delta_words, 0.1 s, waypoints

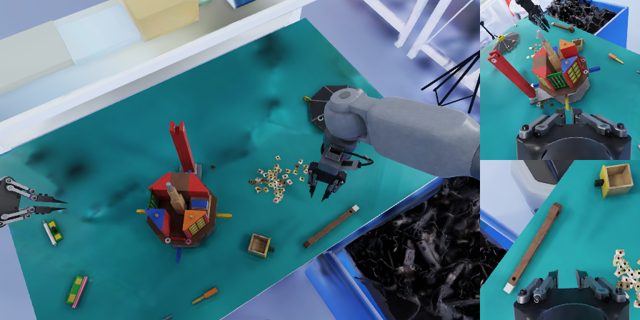R 207 850 317, -6 97 -24, -92 4 39, 27. L -365 661 228, 70 70 17, -10 32 -94, 10. Camera 906, 0 89 45, 100 0 0

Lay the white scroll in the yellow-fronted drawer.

R right 19 up 1 away 14 tipaway 2 cw 1 tipright 1 L right 0 tipaway 0 close 1
